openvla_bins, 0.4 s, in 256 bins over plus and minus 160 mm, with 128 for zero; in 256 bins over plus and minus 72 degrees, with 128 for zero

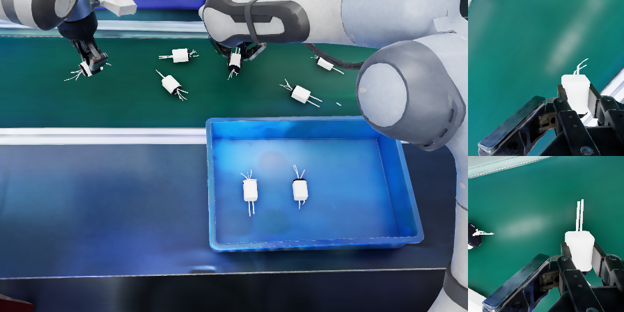R 4 -235 1042, -6 43 90, 98 18 -2, 27. L -308 -198 909, -9 44 89, 61 73 -30, 27. Camera 857, 5 -45 -89

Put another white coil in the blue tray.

176 120 75 127 139 148 1 194 170 110 124 152 177 0
